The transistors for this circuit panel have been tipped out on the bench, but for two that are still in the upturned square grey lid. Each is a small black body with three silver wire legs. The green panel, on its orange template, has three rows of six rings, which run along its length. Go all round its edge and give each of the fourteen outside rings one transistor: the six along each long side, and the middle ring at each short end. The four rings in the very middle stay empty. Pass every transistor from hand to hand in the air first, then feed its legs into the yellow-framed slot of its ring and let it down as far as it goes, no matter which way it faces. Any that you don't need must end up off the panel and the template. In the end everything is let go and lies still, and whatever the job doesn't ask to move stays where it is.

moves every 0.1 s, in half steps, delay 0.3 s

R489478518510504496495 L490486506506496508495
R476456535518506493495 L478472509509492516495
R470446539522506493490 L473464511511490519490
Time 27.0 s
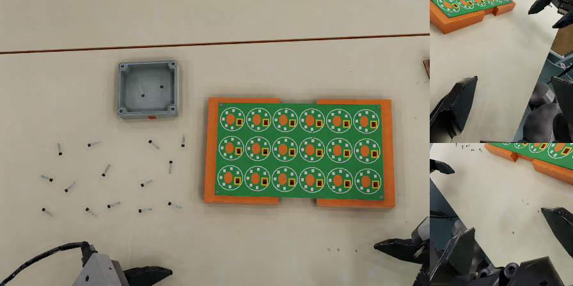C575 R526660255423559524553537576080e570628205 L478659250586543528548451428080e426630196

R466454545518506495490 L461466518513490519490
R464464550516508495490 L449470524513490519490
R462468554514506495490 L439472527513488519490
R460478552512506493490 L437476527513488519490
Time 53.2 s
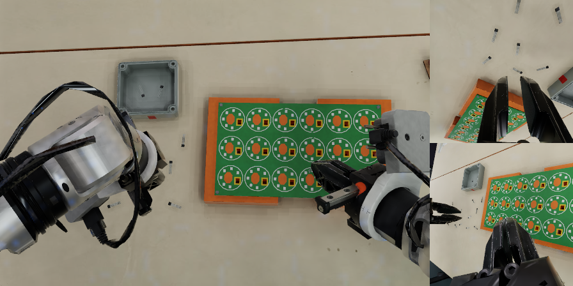C575 R515649284447562557585539536001e565630228 L469663286507600503453500588014e441598256

R552520500515534471500 L488514501
R536512502509522480500 L488506499e512484503
R534516500507522480500 L488506499e516482505
R530522495503522482500 L490506498
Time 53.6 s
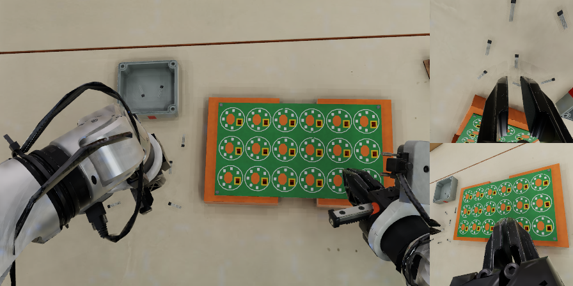C575 R523653284469562572595522522001e565633220 L467669287503600500457502590014e446598258

R528524493501522480500 L488508495
R518516497501514486500 L490504500
R514516495498512490500 L492502500
R514518495498512490500 L492502500e516484503
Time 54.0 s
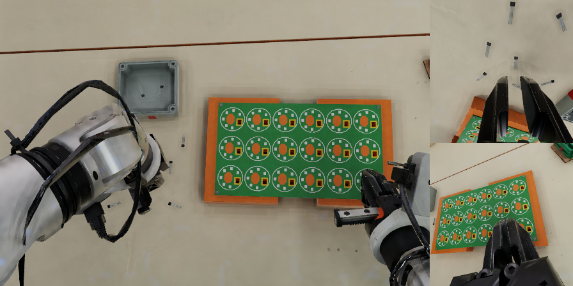C575 R529655284485562577599511510001e564636218 L467669286503600499457502590014e447596258

R514520495496514490500 L492502502e520482503
R510518494496512490500 L490504500
R510520494498508492500 L484508497
R508520496498506494500 L488504501
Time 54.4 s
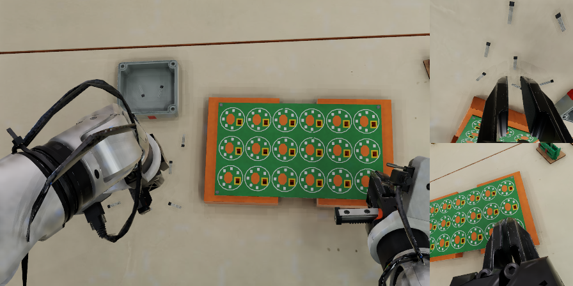C575 R532657284496563578600505501001e562637217 L468668287504600500458501591014e448595259

R508520496498506496500 L490502502
R504516496 L488502501
R504512496 L490502502e510494502
R502508494 L490502502e510494502
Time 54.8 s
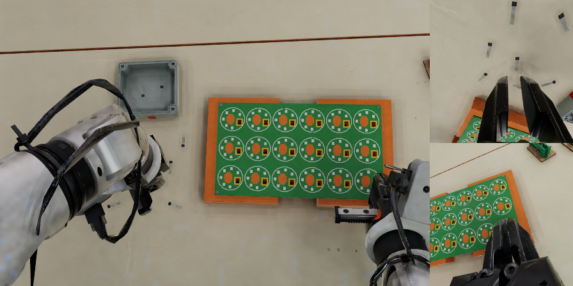C575 R533659284501563577600502497001e561638217 L467669286504600499457502590014e449593259

R500508494 L488502501
R500508494 L486502501
R500508494 L488502503
R500508494 L490502504
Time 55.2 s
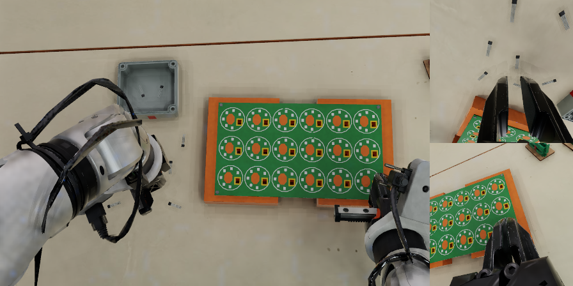C575 R533660284502563577600502496001e561639217 L467669286504600499457502590014e450593259

R500508494 L488500503
R502508494 L488502501
R502506494 L488502501
R500504498 L488502501
L490502502
R500504498 L488502501
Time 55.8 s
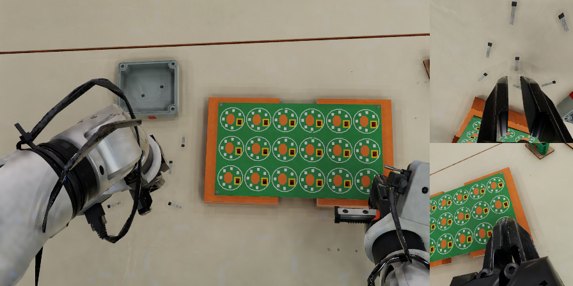C575 R533661284502564577600502496001e561639217 L467669286503600499457502590014e450593259

L492500502
L492500504
L492500504
L492500504
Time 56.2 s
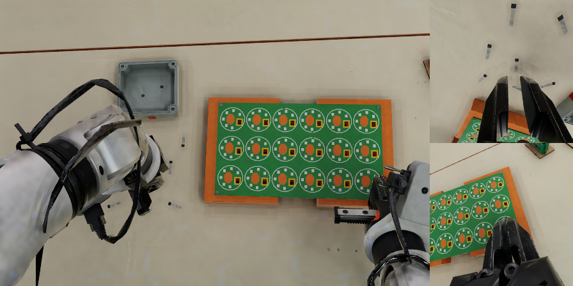C575 R533661284502564577600502496001e561639217 L466669286503600499457502590014e450593259

L494500502
L494500502
L494500502
L496500502
L496500502
L496500502
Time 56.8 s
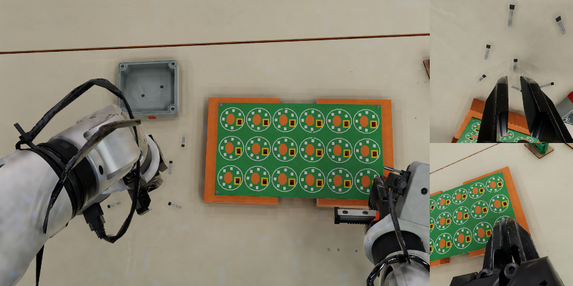C575 R533661284502564577600501496001e561639217 L466669286503600500457501590014e450593259

L496500502
L496500502
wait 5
R500504500 L498506498500498502500
R500510498 L496510498498496502500
R500510500 L494510498
R502508500 L496510498
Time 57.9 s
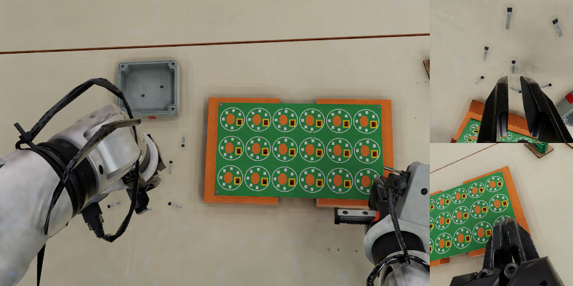C575 R533661284503564577600501496001e560639216 L466669287502600500457501590014e450593259

R500506502 L496510496
L498512496
L498514498
L500510500
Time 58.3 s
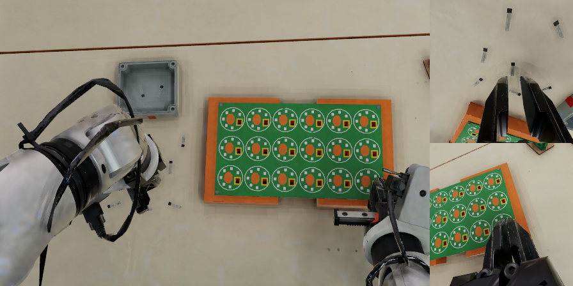C575 R533663284503564577600501496001e560639216 L465670287501600499456501590014e451594259

L500506500
L498504498
L498504498
L498504498
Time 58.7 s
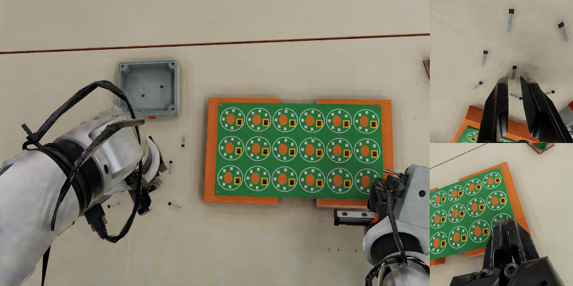C575 R533663284503564577600501496001e560639215 L465672287501600499455501590014e451595259

L498504496
L498504498
L498504496
L498504496
L498504496
L498504496
L498504496
L498502498
hold
R500502498 L498504498
L498506498
R500506498 L498506498
R500506498 L498504500
R502508498 L498504500
R502508498 L498504498
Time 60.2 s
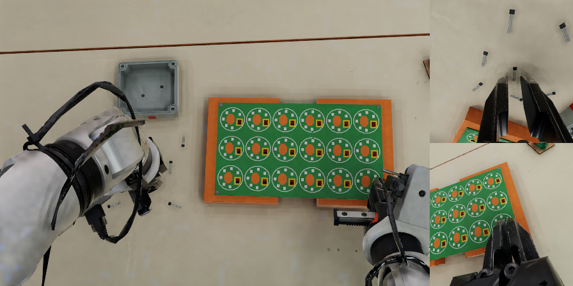C575 R533663284502564577600501496001e560639215 L465672286501600499455502590014e451595259

R502508498 L498504498
R500506498 L500504498
R500504498 L498504498
L500504498
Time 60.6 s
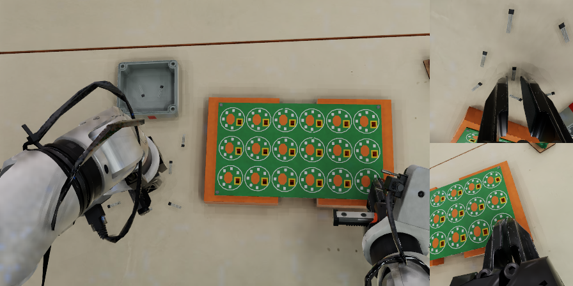C575 R533664284502564577600501496001e560639215 L465672287501600499455502589014e451595259

L500504496
L498504498
L500504498
L500504498
L498504496
L498504496
L500504498
L498504498
L498504498
R500504500 L500504498500500500495
R500510500 L498504498500498500495
R500510500 L498504496500500500495
R500510500 L500504494498500500495
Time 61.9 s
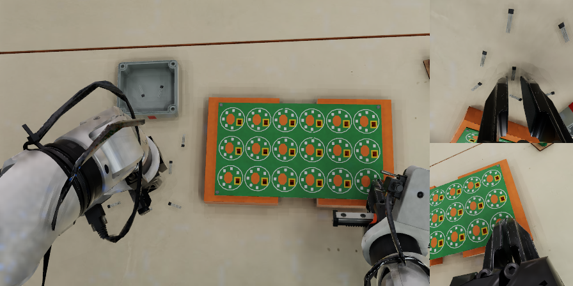C575 R533665284502564577600501496001e560639215 L465672287501600500455501589012e451595259

R500506502 L500504494498500500495
L502504494
R498502500500500498508 L502504494
R498500500500500498508 L502504494
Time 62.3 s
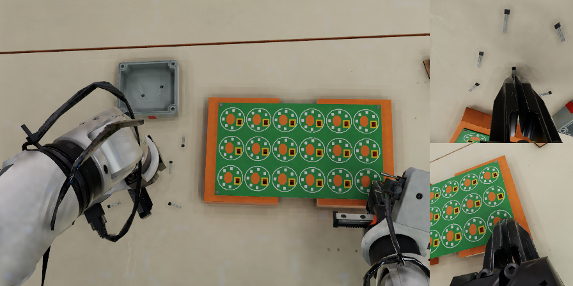C575 R534667284503564577600501496001e560640214 L465672287501600501455500589002e451595259

R498498500500500500506 L502504494498500500505
L502504494
L502504494
L500504494
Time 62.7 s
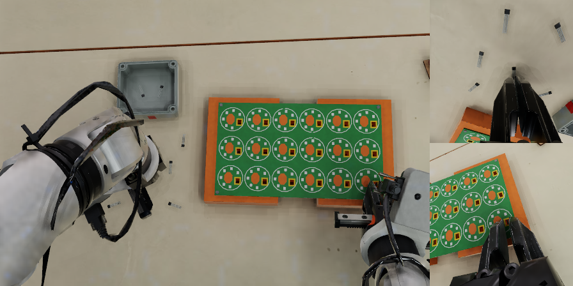C575 R534667283503564577600501496008e560640214 L465672287501600501455500589002e451595259

L502504494
L502504494
L502504494
R488474501508492506500 L502486494500488494500
R478448503513484515500 L504468496503478488500
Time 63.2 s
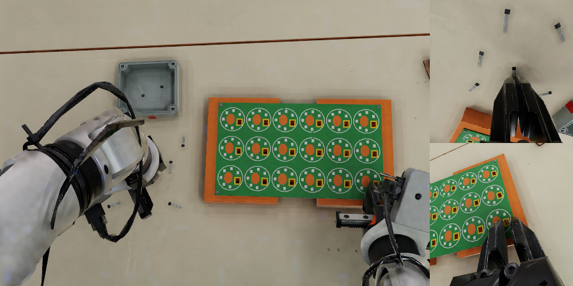C575 R534667283503564576600501495009e560639214 L465672287500600501455499589002e451595259

R458438502519478521500 L508462498505468484500
R444442499523476523500 L512464505509462482500
R432450501525478523500 L514470505507462480500
R428454503525480523500 L514472505507464480500
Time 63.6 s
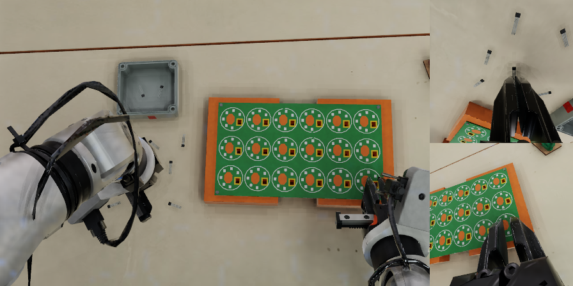C575 R531662284496560580600505501009e561639214 L465670286504600501447501585002e448593258

R444470501517486517500 L514478507505474484500
R442472503519486515500 L516478507505474484500
R432470507521484515500 L516476509505472482500
R440474505519486513500 L514478507505474484500
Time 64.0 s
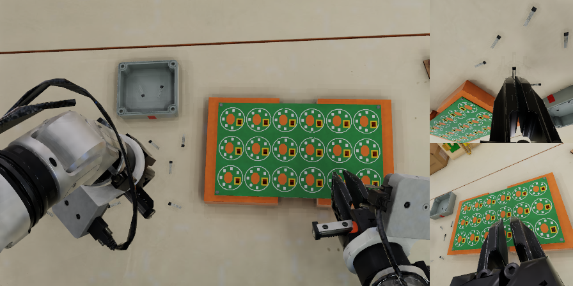C575 R519652284476546585597519517009e559640213 L466665286514599507428505570002e443591256

R438480507521486515500 L516476507503474482500
R432482509523486517500 L520474509503470480500
R444486507519488513500 L516478509503476482500
R446488510521486513500 L520478509503474480500
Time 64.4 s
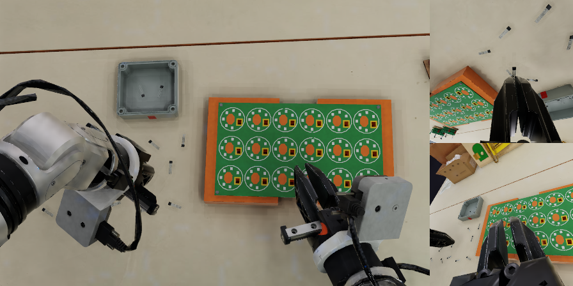C575 R508648285465533588593526528009e555642214 L467663287520597511419510557002e439590254

R439488513527484515500 L520476509503468478500
R445490516529486517500 L524474509501462472500
R457492514525488515500 L526474507499462472500
R475496511520490511500 L528472509499464470500
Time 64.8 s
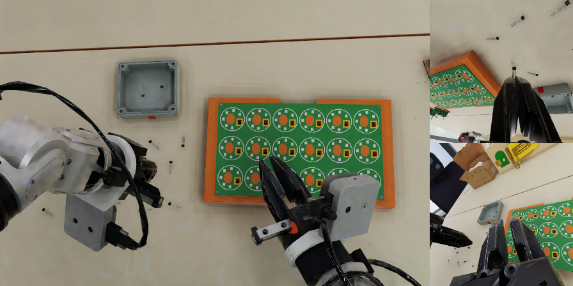C575 R497645287455517588587530539009e551645215 L468660288527595516411518542002e436590251

R482496507516492509500 L528472509497464470500
R490498502510494504500 L528474511495464468500
R492498500506496502500 L528474511495464468500
R492498498 L528474511495464468500
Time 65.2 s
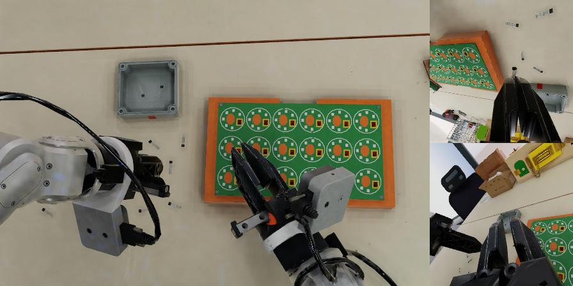C575 R493644290450502586582531547009e547646216 L471657288537590522408533521002e433590249

R492498498 L528472511495464468500
R492498496 L528474511494464466500
R492498496 L525474513492466466500
R492498496 L525476513492466466500
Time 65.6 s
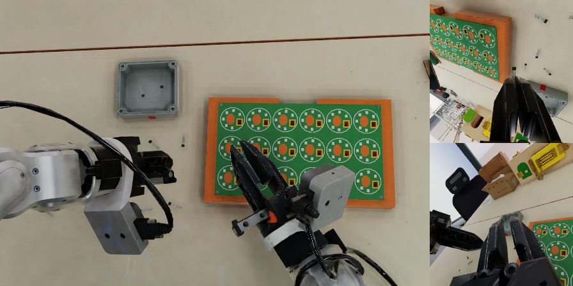C575 R493644290449500586582531548009e547646216 L474654289547584527413549499002e430591247

R494496498 L525474513492468466500
R494498498 L526474511490468463500
R494498496 L526474511490470463500e488518491
R494498496 L524476511490470463500e488518491
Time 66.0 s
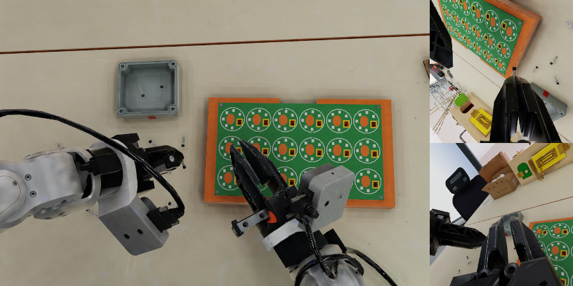C575 R493644290449500586582531548009e547646216 L478652290555577532425563478002e428593245

R494498498 L525472515490470463500
R494498498 L525470515490472462500
R494498496 L521474513488472461500
R494498496 L522476511486474461500
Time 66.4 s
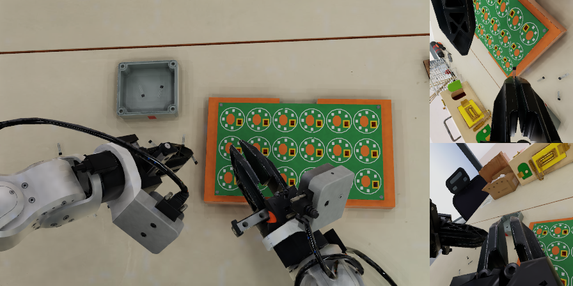C575 R493644290449500586582531548009e547646216 L481650291563568537445573460002e427596244

R494498496 L519476513486476461500
R494498498 L520478511486476461500
R494498496 L520478509484478459500
R494498498 L520478511484480459500
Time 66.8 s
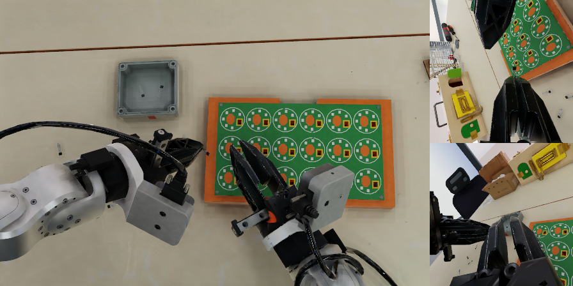C575 R493644290449500586582531548009e547646216 L483649292570558542469577445002e426598244

R494498498 L520478511484480459500
R494498498 L516478511484482459500
R496498498 L514480511482482459500
R496498498 L512480511486486463500
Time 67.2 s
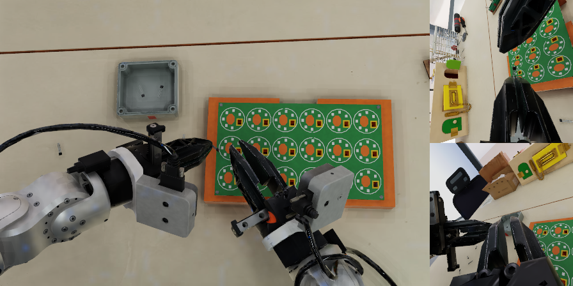C575 R492644290449500586582531549009e547646216 L486649293575548545493574433002e426601244

R496498498 L510480510487488467500
R496498498 L508480508493490474500
R494498498 L506480506495492480500e496516494
R496498498 L506482506499496488500
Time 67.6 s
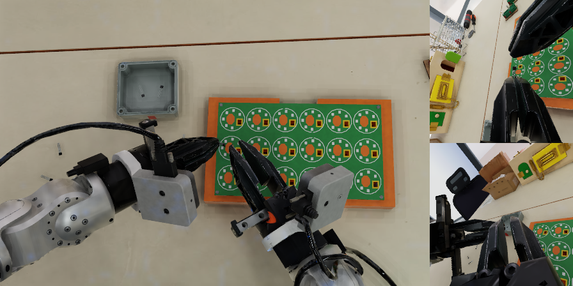C575 R492644290449500586582531549009e547646216 L488649293580538547514565425002e426604244

L506482506502500492500
L504482508504500496500
L502486504
L504486504
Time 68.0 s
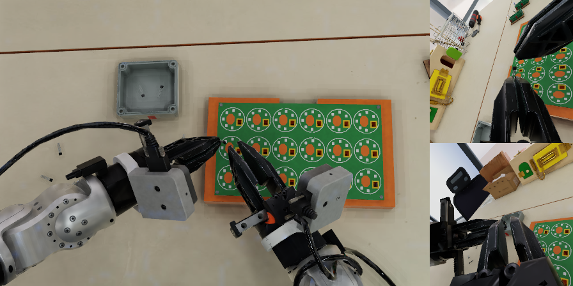C575 R492644290449500586581531549009e547646216 L488648293580534549521561423002e426607243

L504486504
L504486504
L504486504
L504486504
L502488502
L502492500
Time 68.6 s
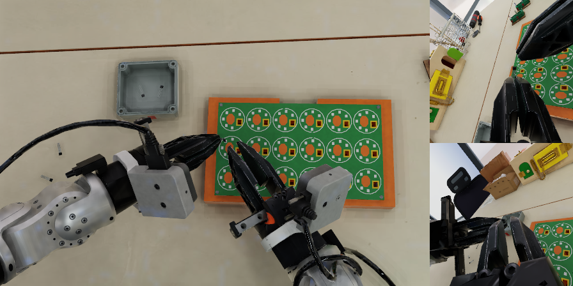C575 R492644290448500586581531549009e547646216 L488648294580533549521561424002e426607243

hold
hold
hold
hold
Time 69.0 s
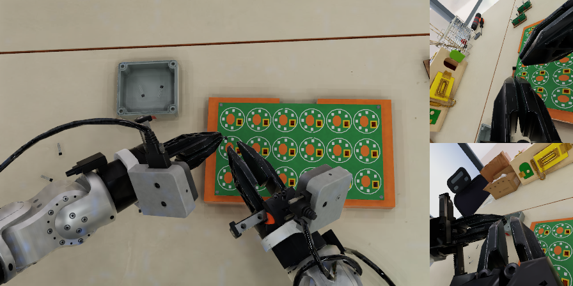C575 R492644290448500586581531549009e547646216 L488647294581532549522561424002e426607243

hold
R496498504
R492498508500502502500
R489500512
R494506510496502502500
R496506510
R496506510
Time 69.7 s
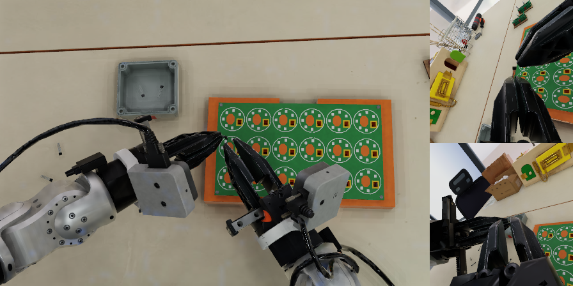C575 R490643291448498586581532549009e546647217 L488646294581532549522562424002e426606243

R498508508
R502508504
R504508502
R502506500
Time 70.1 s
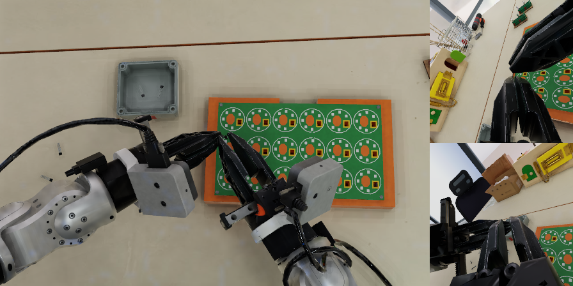C575 R489642292449498586581532549009e545647219 L488646294581532549522562424002e426606243

R502506500
R502506500
R502506500
R502506500
R502504500
R502504500
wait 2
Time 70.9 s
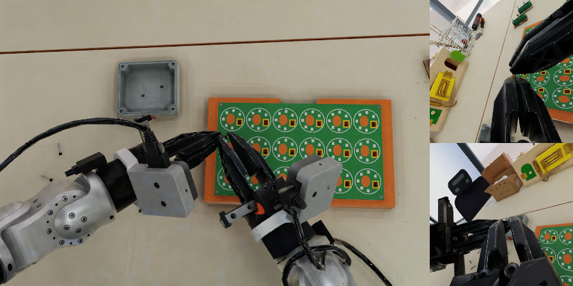C575 R489643292449499586581532549009e544647219 L488646294581532549522562424002e426606243

hold
R502502502
R504502502
R502502500
hold
R500502498500500500495
R500500498500500500495
R498500500
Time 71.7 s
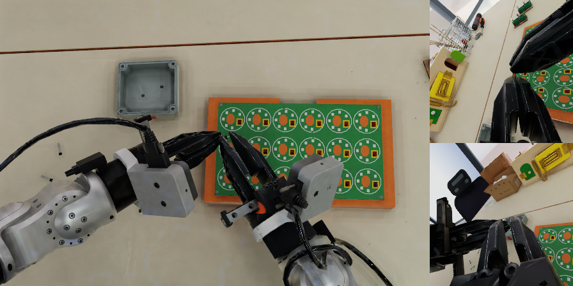C575 R490643292449499586581533548009e544647219 L488646294581532549522562424002e426606243

hold
hold
hold
hold
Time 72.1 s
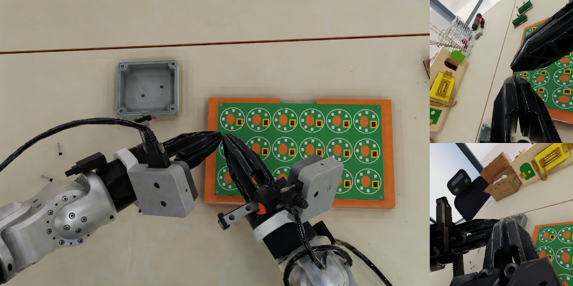C575 R490643292449499586581533548001e544647219 L488646294581532549522562424002e426606243

hold
hold
hold
L500500500500500500514
L500500500500500500513
L500500500500500500508
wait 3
R514502493488504491500 L486500495495500514500
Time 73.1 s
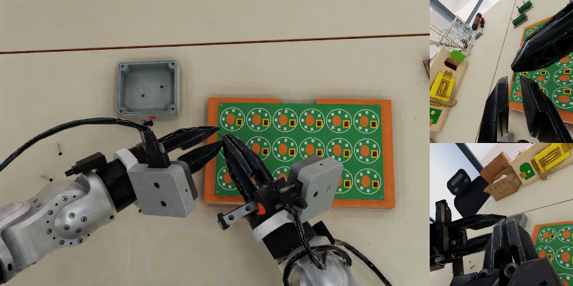C575 R490643292449499586581533548001e545647219 L488646294581532549522562424014e425605243

R527504487477510485500 L470498491489502530500
R547504484471514481500 L453506486482502541500
R561510487469516479500 L441520481478504545500
R574518491469516479500 L431528483478504543500
R580520496471516481500 L423530485478504541500
R560514499479514487500 L443524487485502529500
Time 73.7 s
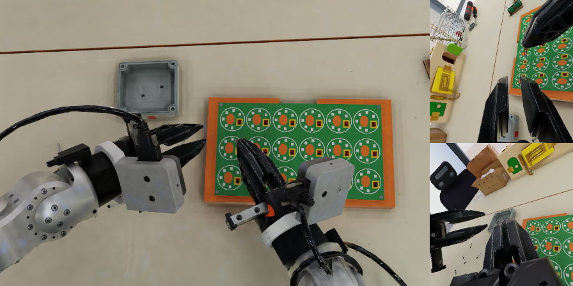C575 R495644291455515588587530539001e548646219 L482644294575547547511561422014e424600241

R562516501481514487500 L436524491487502529500
R570520503479516485500 L428528493484504533500
R566516505483514485500 L430524495487504529500
R564518505483514485500 L428526495487504529500
